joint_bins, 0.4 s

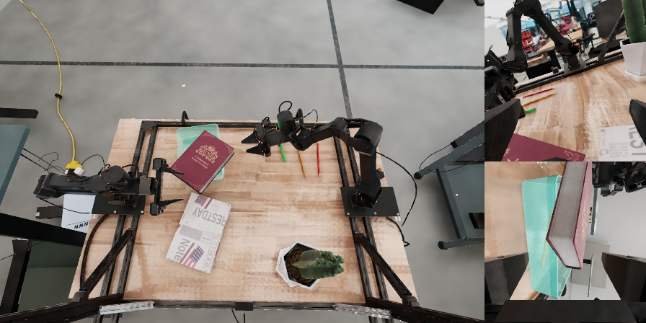R joints -38 119 55 44 -47 75, 202 -6 111, -17 95 -25, -5 25 97, 80. L joints 5 1 0 1 -1 19, -4 217 199, -1 -100 -2, -94 1 -34, 80. Camera -253 10 916, 43 0 -90, 1 -100 0

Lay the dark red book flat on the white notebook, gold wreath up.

128 131 132 126 127 129 255 128 128 128 128 128 128 255
